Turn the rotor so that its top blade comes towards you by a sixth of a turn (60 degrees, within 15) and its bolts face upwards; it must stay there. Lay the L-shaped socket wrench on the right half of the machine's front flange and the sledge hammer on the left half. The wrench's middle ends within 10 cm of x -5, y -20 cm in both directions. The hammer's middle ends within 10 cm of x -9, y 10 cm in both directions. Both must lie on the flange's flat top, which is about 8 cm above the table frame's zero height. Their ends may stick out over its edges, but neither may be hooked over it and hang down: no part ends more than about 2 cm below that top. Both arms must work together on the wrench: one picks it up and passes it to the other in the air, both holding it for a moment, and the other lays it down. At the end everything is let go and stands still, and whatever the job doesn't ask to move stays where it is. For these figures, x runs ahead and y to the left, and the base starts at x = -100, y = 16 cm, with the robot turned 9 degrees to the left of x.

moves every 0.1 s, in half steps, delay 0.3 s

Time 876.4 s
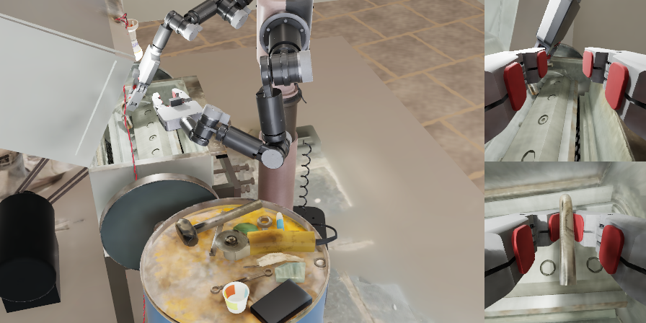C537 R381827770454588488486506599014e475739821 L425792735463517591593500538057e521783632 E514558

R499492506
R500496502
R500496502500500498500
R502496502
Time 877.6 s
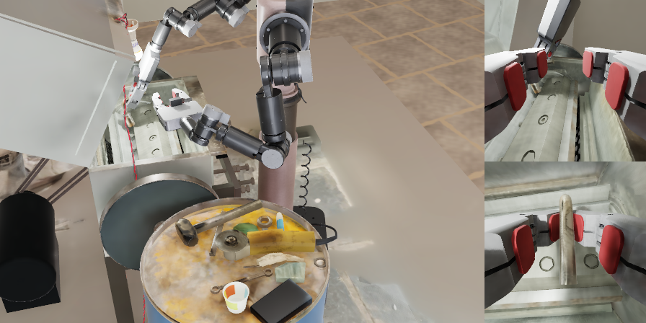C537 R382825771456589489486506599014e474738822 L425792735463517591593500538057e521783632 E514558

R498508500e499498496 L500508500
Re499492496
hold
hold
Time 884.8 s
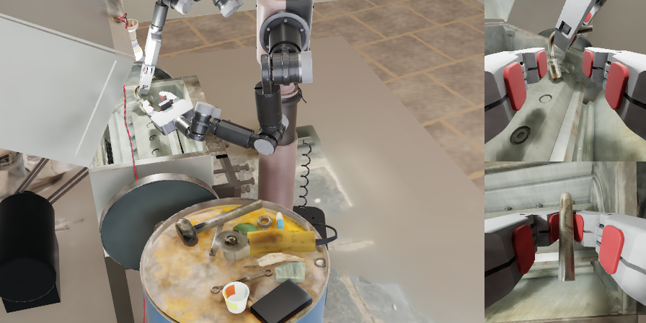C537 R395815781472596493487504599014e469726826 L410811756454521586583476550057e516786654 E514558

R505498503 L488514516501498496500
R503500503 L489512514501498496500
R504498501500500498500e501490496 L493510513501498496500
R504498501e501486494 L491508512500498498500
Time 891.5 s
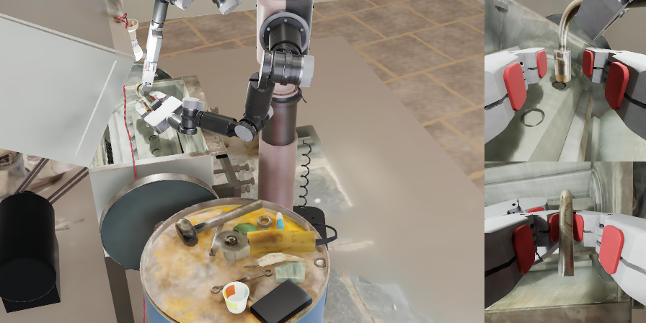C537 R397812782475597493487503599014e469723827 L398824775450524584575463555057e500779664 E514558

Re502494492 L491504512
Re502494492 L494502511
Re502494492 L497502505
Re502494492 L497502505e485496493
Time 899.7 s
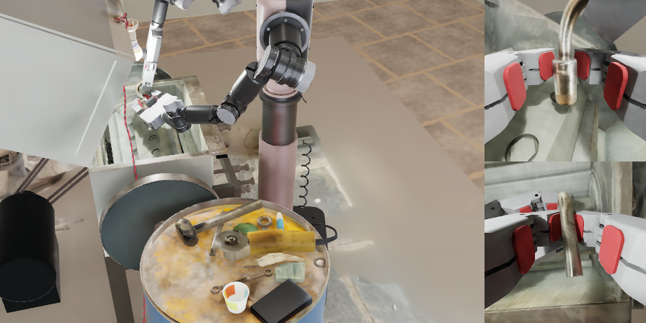C537 R397812783475597494487503599014e468723827 L392826784450524583574463555022e486768671 E514558

Re502494492
Re502494492
Re502492492
Re502492492
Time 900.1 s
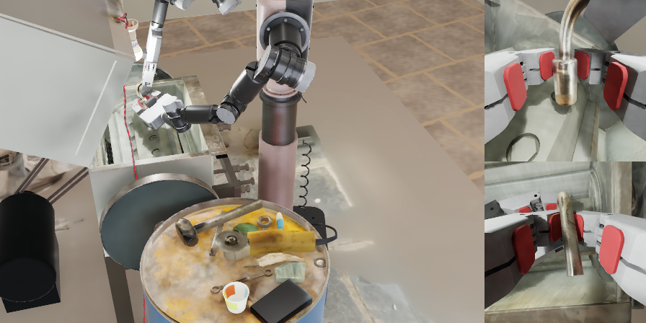C537 R397812783475597494487503599014e469723827 L392826783450524583574463556022e486768671 E514558

Re502494492
Re502494492
Re502490492 L500498500502500500506
Re502490492 L500498500500500500506
Re502492492
Re502492492
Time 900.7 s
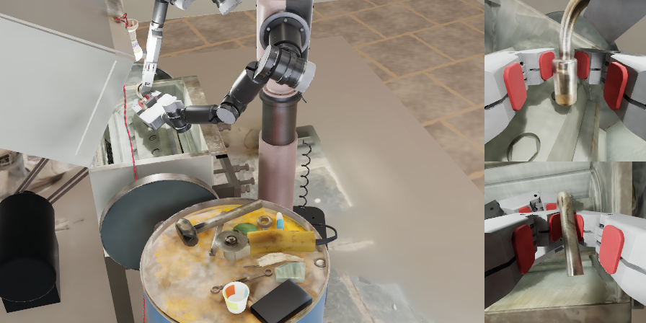C537 R397812783475597494487503599014e469723827 L392826783450524583574463556024e486768671 E514558

Re502492492
Re502492492 L502500500500500500507
Re502492492 L500498498500500500508e496494501
Re502492492 L503500497500500500507e497498495
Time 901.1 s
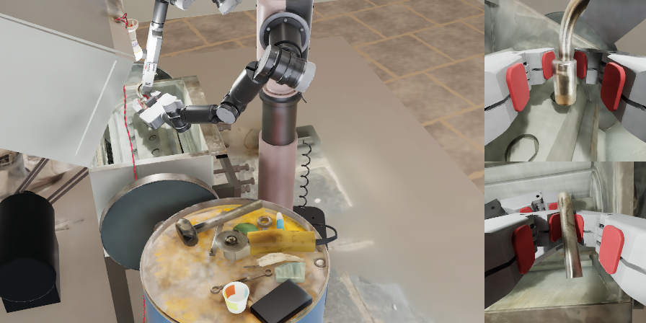C537 R397813782475597493487503599014e469723828 L392826784450524583574463556026e485767672 E514558

Re502492492 L503500497500500500507
Re502494492 L503498497
Re502494492
Re502494492 L504502499500500500508
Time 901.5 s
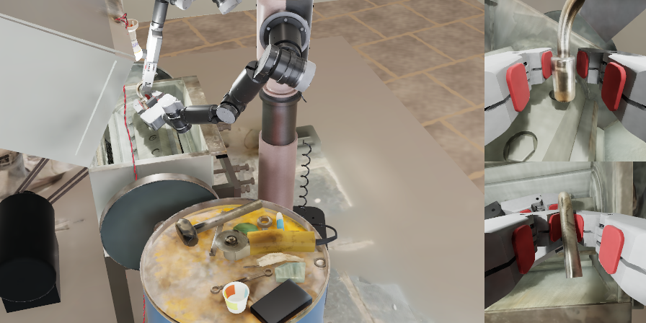C537 R397812782475597493487503599014e469723828 L393826784451524583575463555037e485767671 E514558

Re502494492 L505502497500500500507
Re502494492 L503500495e502512482
Re502494492 L503500497e500510482
Re502492492 L505502497
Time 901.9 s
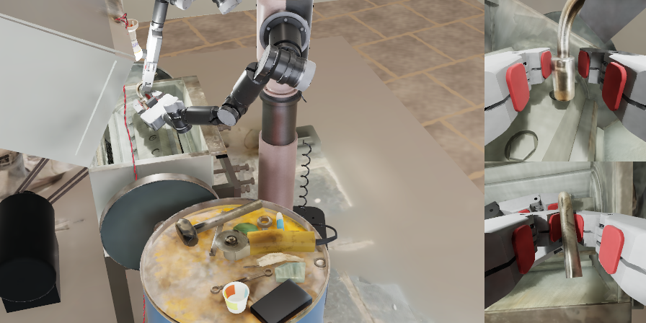C537 R397812782475597494487503599014e469723828 L393826783450524583575463555042e486769670 E514558

Re502492492
Re502492492 L502500498
Re502492492
Re502494492
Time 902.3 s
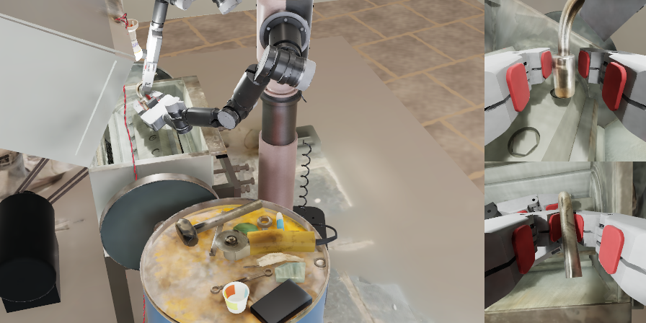C537 R397813782475597493487503599014e469723828 L393826782450524583575463555043e487770668 E514558

Re502494492
Re502492492
Re502492492
Re502494492
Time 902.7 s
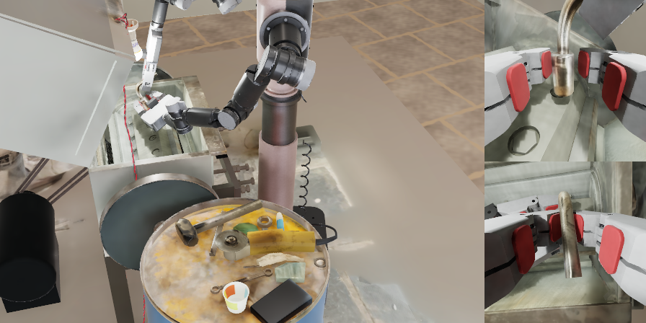C537 R397812783475597494487503599014e469723828 L394826782450524583575463555043e487770667 E514558

Re502494492
Re502492492
Re502492492
Re502490492 L498500498500500500508
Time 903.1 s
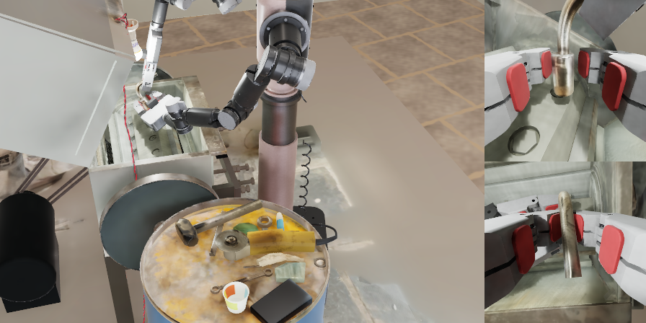C537 R397812783475597494487503599014e469723828 L394826782450524583575463555043e487770667 E514558

Re502490492 L497500497500500500508
Re502492492
Re502492492 L498498498
Re502492492 L499498496
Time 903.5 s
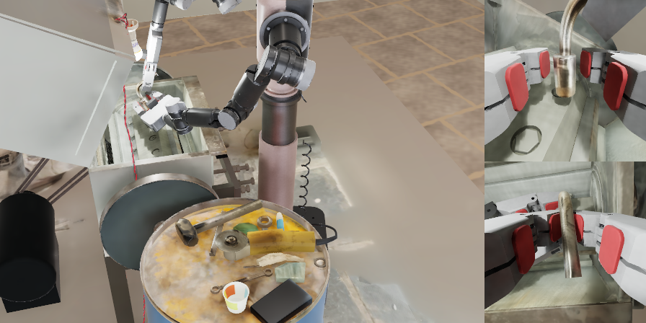C537 R397813782475597493487504599014e468723828 L393827781450524583575463555049e487770667 E514558

Re502492492 L501500496
Re502492492 L501500496
Re502492492 L501498496
Re502492492 L503498497
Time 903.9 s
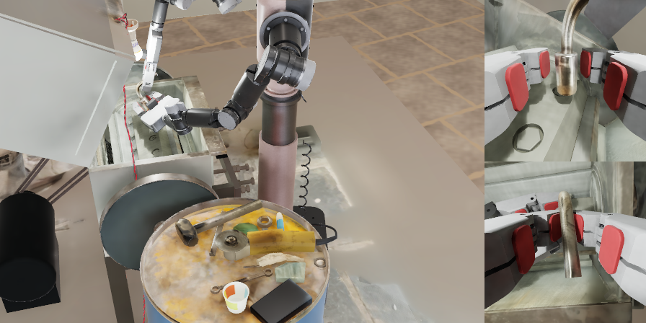C537 R397813782475597493487503599014e468723828 L393826781450524583575463555050e487770667 E514558

Re502494490 L503500497
Re502494490 L503500497
Re502492492
Re502492492
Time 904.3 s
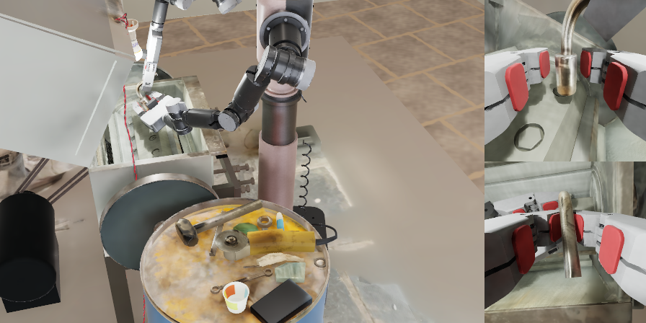C537 R397812783475597493487503599014e468723828 L393826780450524583575463555050e487771665 E514558

Re502494490
Re502494490
Re502492492
Re502492492
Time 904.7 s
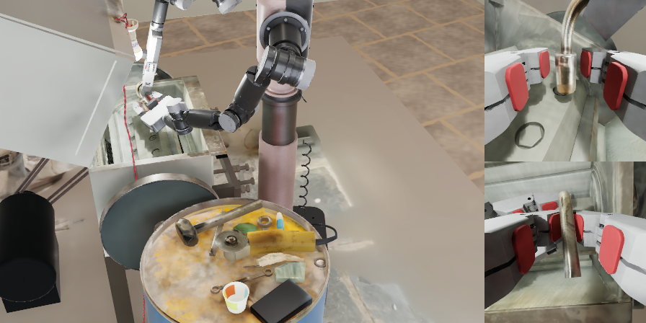C537 R397812783475597493487503599014e468723828 L394826780450524583575463555050e487771665 E514558

Re502492492
Re502492492
Re502492490
Re502494490
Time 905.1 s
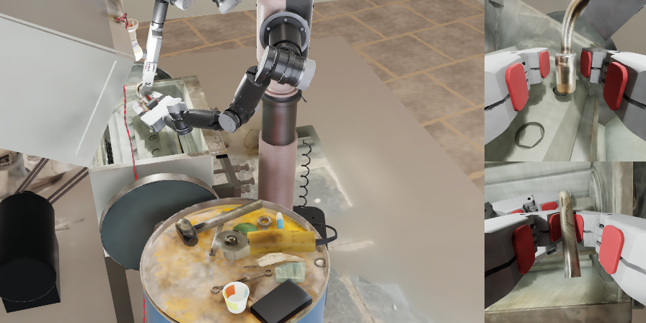C537 R397813782475597493487503599014e468723828 L394826780450524583575463555050e487771665 E514558

Re502492490
Re502492492
Re502492492
Re502494490
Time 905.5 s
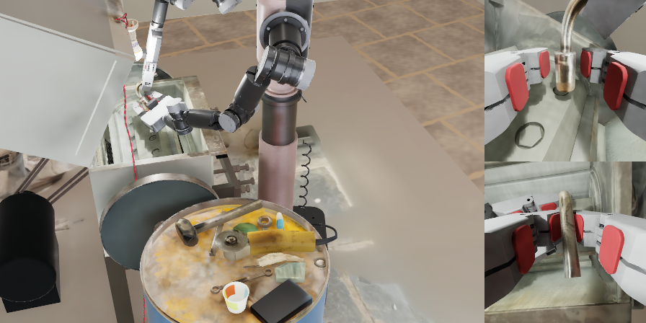C537 R397812783475597494487503599014e468723828 L394826780450524583575463555050e487771665 E514558

Re502494490
Re502492492
Re502492492
Re502494490
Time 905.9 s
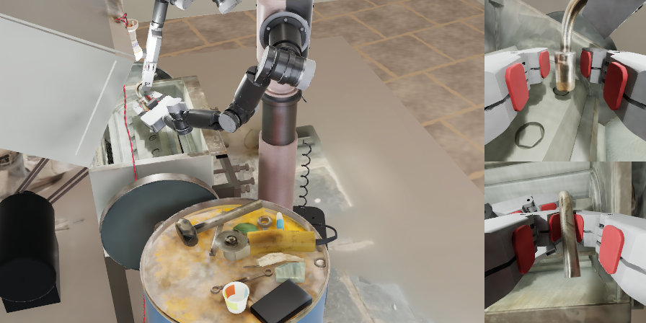C537 R397812783475597494487503599014e468723828 L394826780450524583575463555050e487771665 E514558

Re502494490
Re502492492
Re502492492
Re502492490
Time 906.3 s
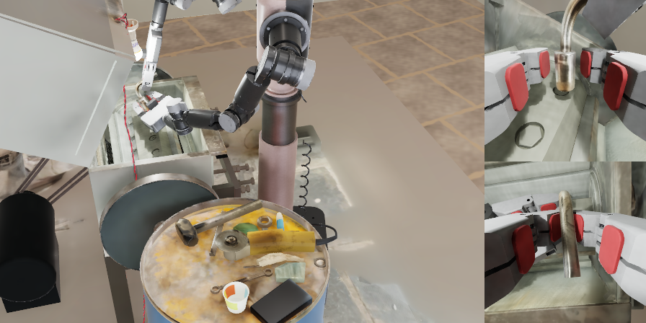C537 R397812783475597494487503599014e468723828 L394826780450524583575463555050e487771665 E514558

Re502492492
Re502492492
Re502494490
Re502494490
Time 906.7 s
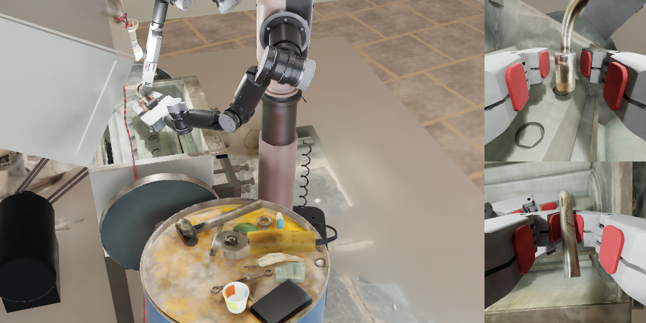C537 R397813783475597494487503599014e468723828 L394826780450524583575463555050e487771665 E514558

Re502492492
Re502492492
Re502494490
Re502494490
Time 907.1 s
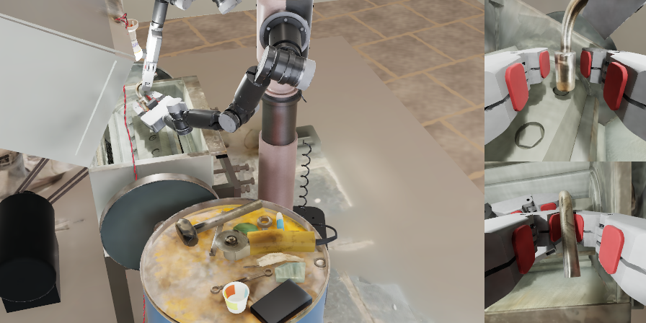C537 R397812783475597494487503599014e468723828 L394826780450524583575463555050e487771665 E514558

Re502492492
Re502492492
Re502492490
Re502492490
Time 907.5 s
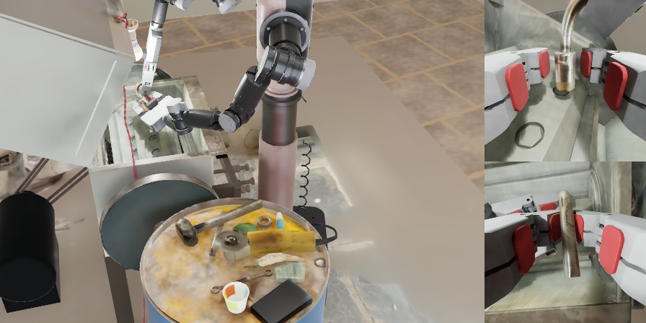C537 R397812783475597494487503599014e468723828 L394826780450524583575463555050e487771665 E514558

Re502492492
Re502492490
Re502494490
Re502492492
Re502492492
Re502494490
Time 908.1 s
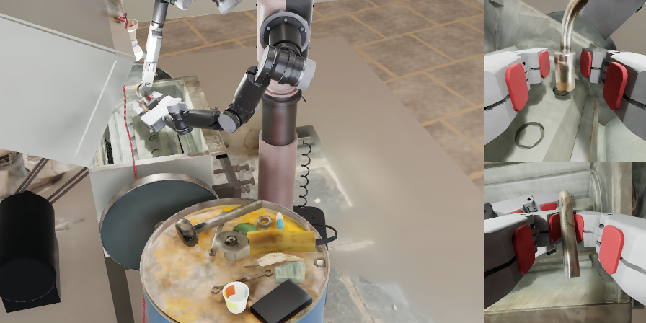C537 R397812783475597494487503599014e468723828 L394826780450524583575463555050e487771665 E514558

Re502494490
Re502492492
Re502492492
Re502494490
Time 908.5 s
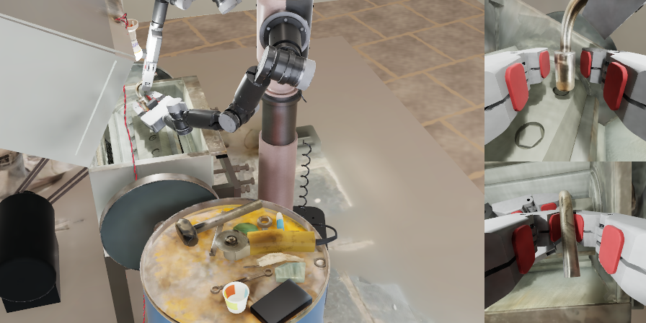C537 R397812783475597494487503599014e468723828 L394826780450524583575463555050e487771665 E514558

Re502494490
Re502492492
Re502492492
Re502492490
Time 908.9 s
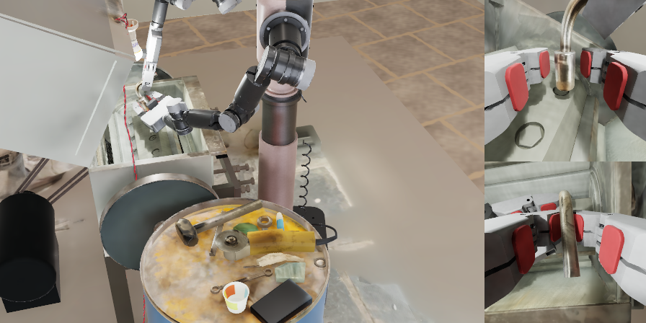C537 R397812783475597494487503599014e468723828 L394826780450524583575463555050e487771665 E514558

Re502492492
Re502492492
Re502494490
Re502494490
